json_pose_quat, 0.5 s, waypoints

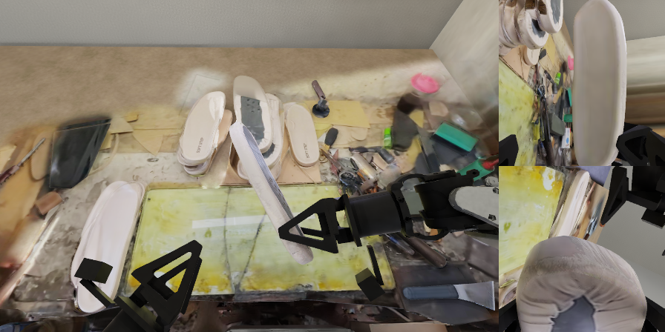R 356 84 225, -5 91 -40, -34 36 87, 79. L 312 231 230, 82 -57 -10, 0 -18 98, 89. Camera 250 156 585, 52 -2 -85, -1 -100 1
{"right": {"position": [0.356, 0.084, 0.225], "rotation": [0.072, -0.158, 0.822, 0.542], "gripper": 0.079}, "left": {"position": [0.312, 0.231, 0.230], "rotation": [0.568, 0.682, 0.293, 0.355], "gripper": 0.089}}

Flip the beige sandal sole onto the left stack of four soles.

{"right": {"position": [0.390, 0.169, 0.221], "rotation": [0.030, -0.026, 0.675, 0.737], "gripper": 0.038}, "left": {"position": [0.313, 0.231, 0.231], "rotation": [0.569, 0.683, 0.291, 0.355], "gripper": 0.090}}
